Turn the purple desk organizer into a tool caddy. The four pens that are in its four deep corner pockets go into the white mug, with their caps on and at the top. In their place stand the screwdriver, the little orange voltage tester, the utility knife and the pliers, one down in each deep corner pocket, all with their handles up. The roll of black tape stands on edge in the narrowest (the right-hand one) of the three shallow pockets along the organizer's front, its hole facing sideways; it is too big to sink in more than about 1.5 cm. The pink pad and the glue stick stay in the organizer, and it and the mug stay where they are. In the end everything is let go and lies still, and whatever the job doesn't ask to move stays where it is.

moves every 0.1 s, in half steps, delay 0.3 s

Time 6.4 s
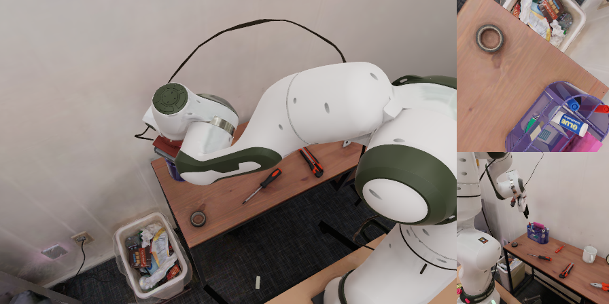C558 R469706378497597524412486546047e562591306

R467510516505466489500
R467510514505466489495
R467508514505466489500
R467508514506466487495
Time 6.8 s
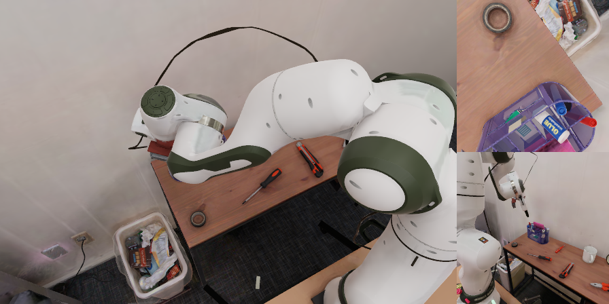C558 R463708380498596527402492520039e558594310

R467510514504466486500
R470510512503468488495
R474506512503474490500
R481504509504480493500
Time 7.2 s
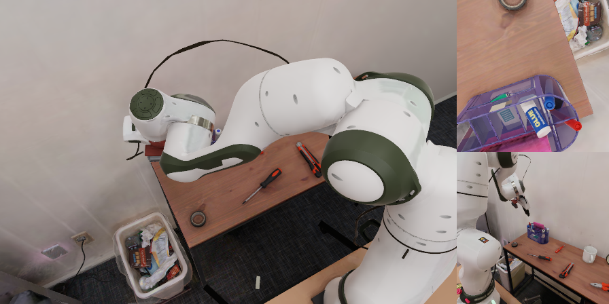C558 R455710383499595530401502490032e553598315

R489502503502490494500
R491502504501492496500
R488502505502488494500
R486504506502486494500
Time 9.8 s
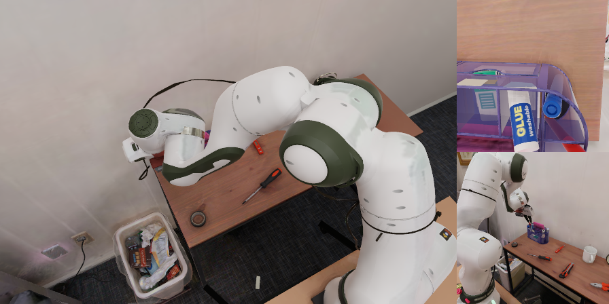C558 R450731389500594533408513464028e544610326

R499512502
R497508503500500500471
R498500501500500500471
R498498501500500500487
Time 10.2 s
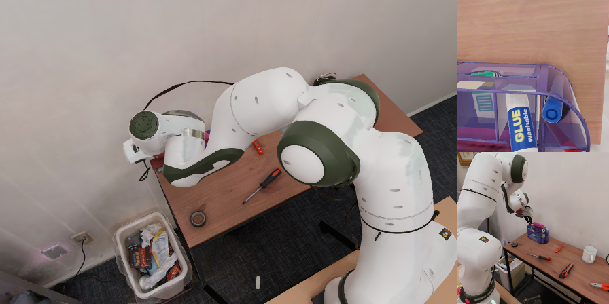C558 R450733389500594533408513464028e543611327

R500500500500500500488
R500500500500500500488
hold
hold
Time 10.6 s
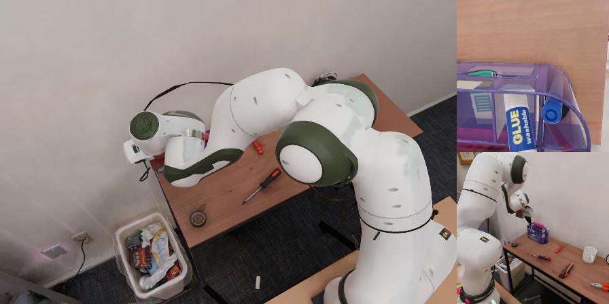C558 R450734390500594533408513464013e543611327

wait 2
R501484502498500501490
R501468504495500503490
R504444507492500506490
R507434504490500506490
R508460500493498502490
R503490497
R500512494
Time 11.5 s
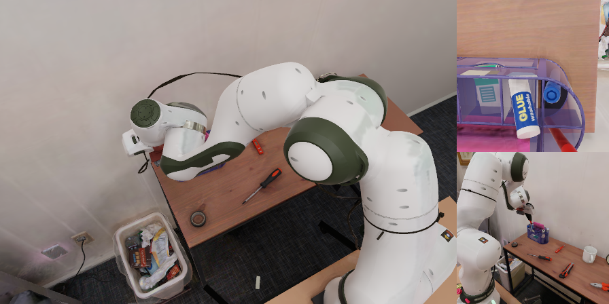C558 R450726391497596529407509464013e546609326

R498504499
R499496504
hold
hold
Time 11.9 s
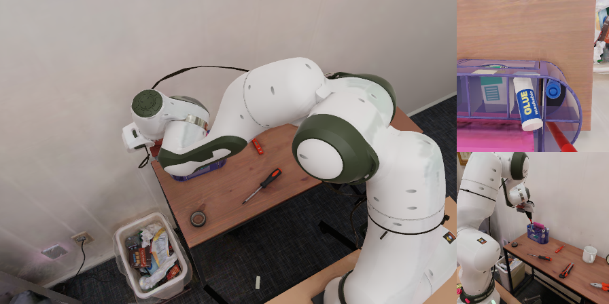C558 R450723391497596527408508462012e548607326

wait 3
R500474500
R500446500
R502410499
R503398497
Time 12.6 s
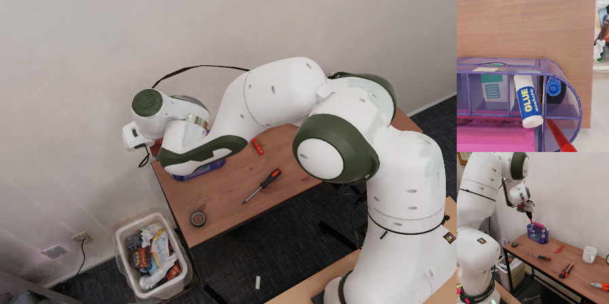C558 R450722391497596527408507463012e549606325

R502398499
R504400501498502499490
R523420508496502499490
R539436515
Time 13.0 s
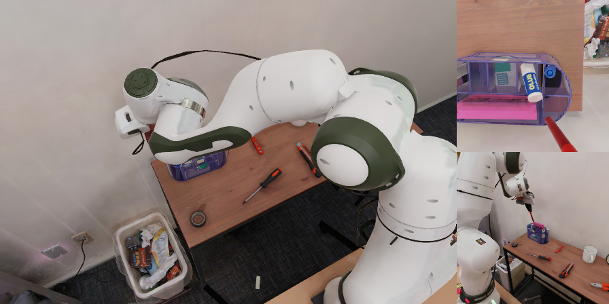C558 R450703391497596528407508463012e553601320

R553468525496502499490
R557486526
R557500526496500499490
R559502527496502501490
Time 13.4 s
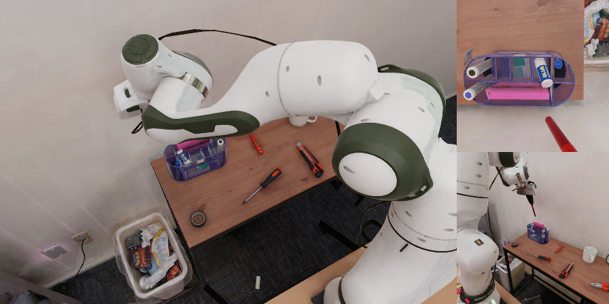C558 R458686395498596527407508465012e559595314

R559502527
R557502526498500499490
R557502526496500499490
R557502528
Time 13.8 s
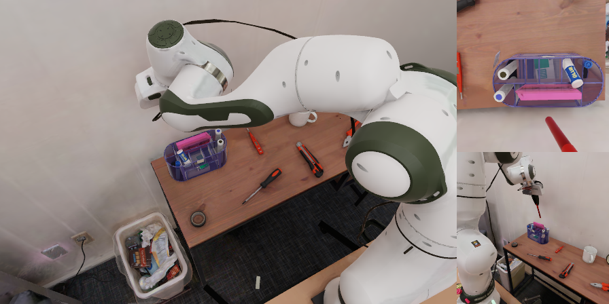C558 R471687401499597524406508466012e563593313

R560502529498502499490
R559500527498502499490
R557502526
R559500529498502501490
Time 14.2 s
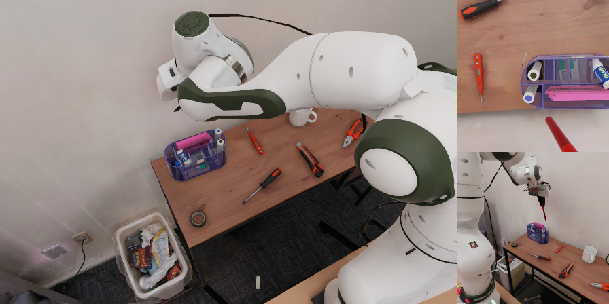C558 R482688407501597523406508467012e567592311

R559502529498502501490
R557502528496500499490
R557502528
R559502529498502499490
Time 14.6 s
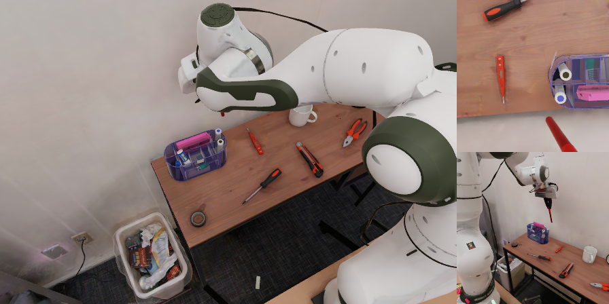C558 R495688413502598521405509469012e570591310

R557502526498502501490
R557504528498502501490
R557506528498502501490
R556508530498500499490
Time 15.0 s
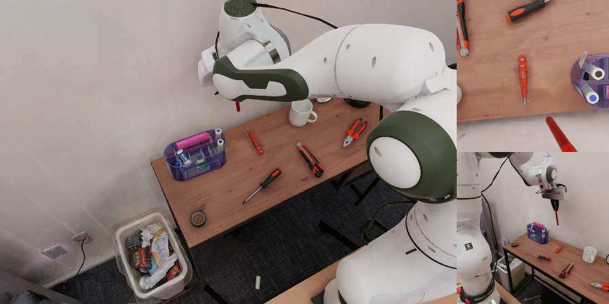C558 R508689419503598519405509470012e572590311

R554510529496500499490
R556512532
R556512532498502501490
R556512530498502499490
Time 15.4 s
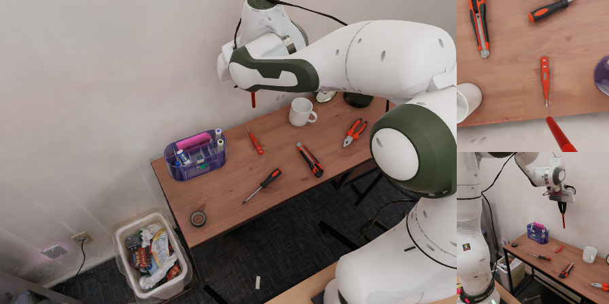C558 R522691426505598517405509471012e574591313

R554514529
R554516531498502499490
R556518532
R554518531496500501490
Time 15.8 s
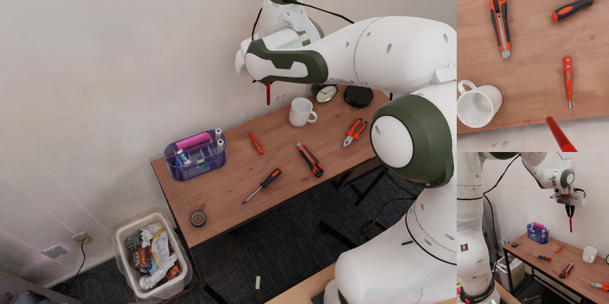C558 R534693432505599516404510472012e576592315

R552518531
R552518531498502499490
R548520528
R539518523498500499490
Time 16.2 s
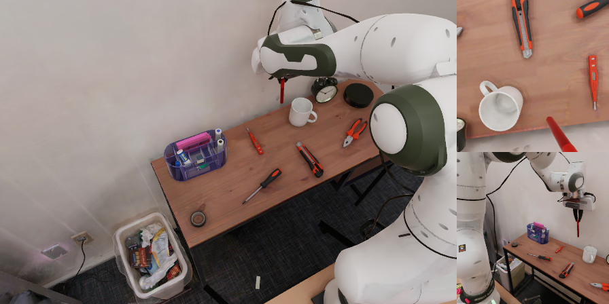C558 R546697438506599514404510473012e578594320

R532514521
R515506512
R510504509
R512506509500502500490
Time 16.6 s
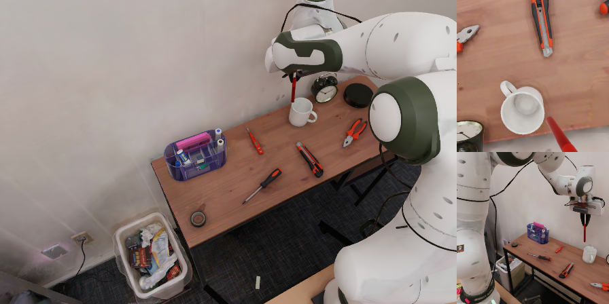C558 R557702443507599512404510474012e580596324

R518508511
R514508510
R510504509
R510502509
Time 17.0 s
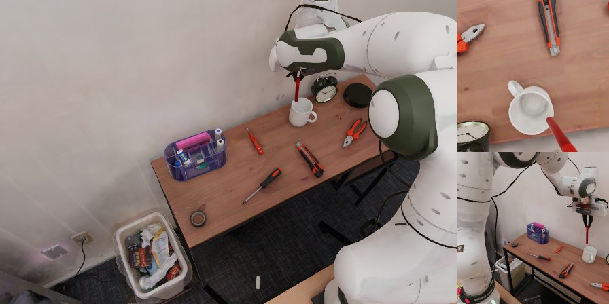C558 R560703445508599511404510476012e581597326

R512504509
R512506509498500499490
R504502507
R501500504
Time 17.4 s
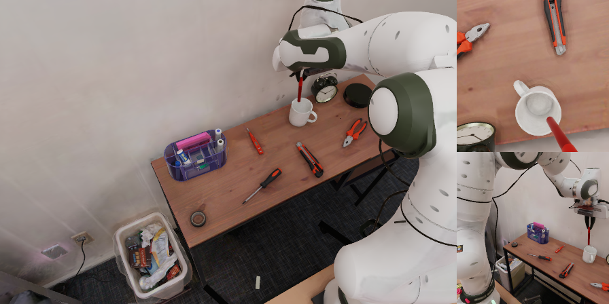C558 R562704446508599512404510476012e581598327

hold
hold
hold
hold
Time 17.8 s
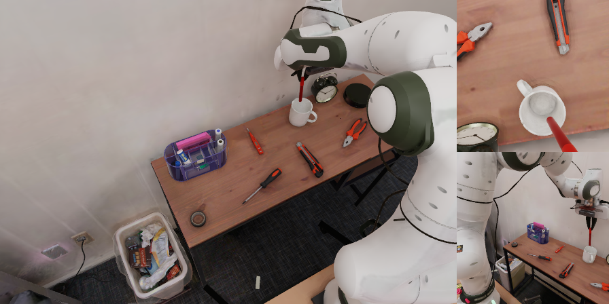C558 R563705447508599511404510476012e582599329

R495524503
R492550506496500499490
R494570507495500496490
R500566508
R501532504499500498490
R501528502
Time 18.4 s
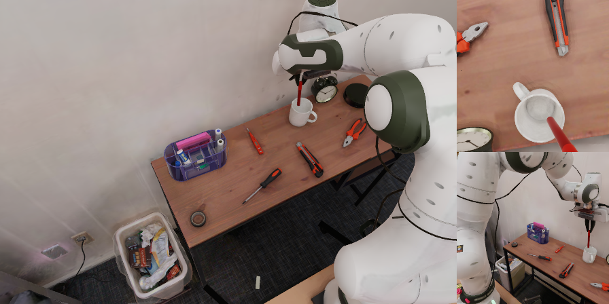C558 R562712446508599509404510475012e581600331

R499532502
R499542502
R501534504
R499520502
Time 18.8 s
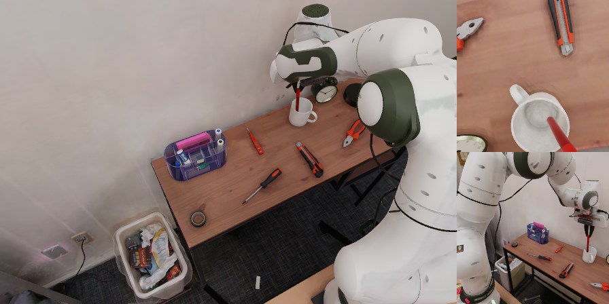C558 R562720447510599507404511474012e581604336

R499516502
R499518502
R501514502
R499512502
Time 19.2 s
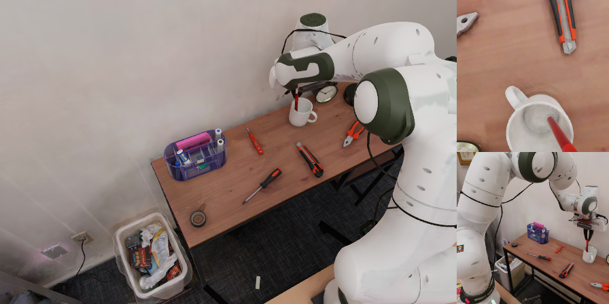C558 R562726447510599507404511474012e581607338

R499512502
R499516502
R501512502
R499504502500500500514
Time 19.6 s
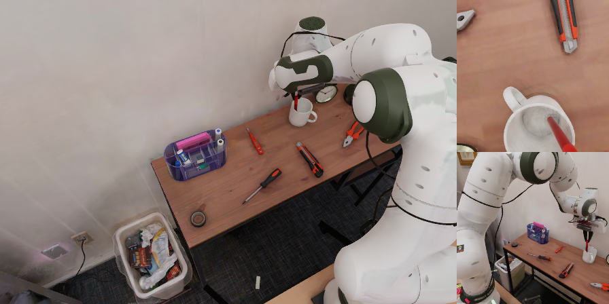C558 R562729447510599507404511474012e581608339

R499500502500500500510
R499500502500500500506
hold
hold
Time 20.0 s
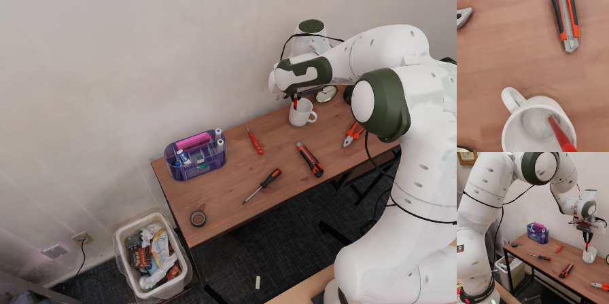C558 R562731447510599507404511474019e581608340

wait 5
R498468499
R497434497
R480418484
R464432473498498501500
R449472465
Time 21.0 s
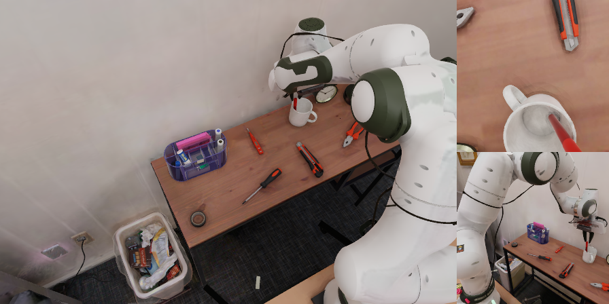C558 R562727448510599507404512475022e581607339

R446488464499500504500
R442496461
R444496464499498502500
R444498464
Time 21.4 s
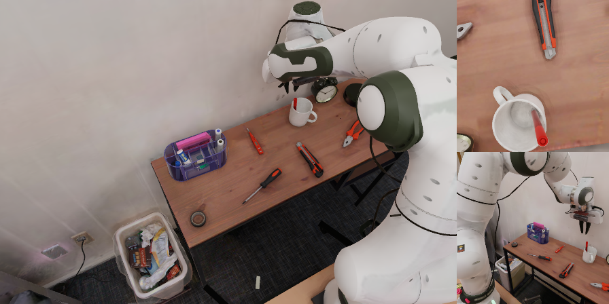C558 R554716443509599506404511473022e579602332

R444500464499498502500
R446498464
R446498464499500502500
R444498464499498502500
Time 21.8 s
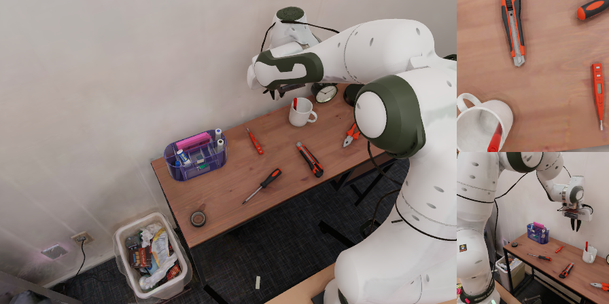C558 R541715435508600505404509472022e576600329

R442498463
R444496464499500502500
R444498464499498502500
R446498464
